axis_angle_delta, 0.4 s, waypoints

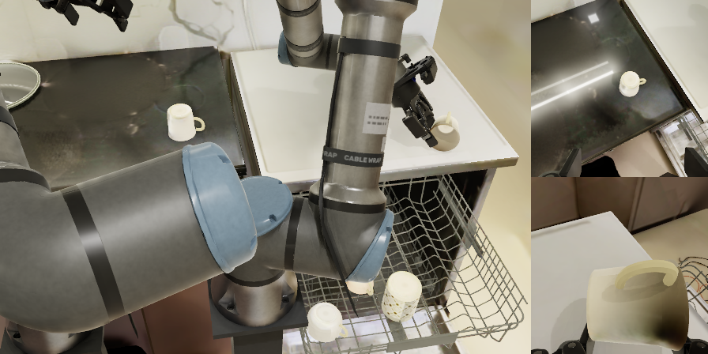R 368 -649 5, -42 -57 -71, -86 49 12, 66. L 304 42 374, 43 -21 -88, -42 -91 1, 88. Camera -593 -97 805, 74 -11 -67, -15 -99 0

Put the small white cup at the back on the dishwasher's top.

right position: 0.7 0.8 1.2; rotation: -0.79 -0.56 0.23 0.3; gripper: 8.8
left rotation: 0.10 0.04 -0.99 0.1
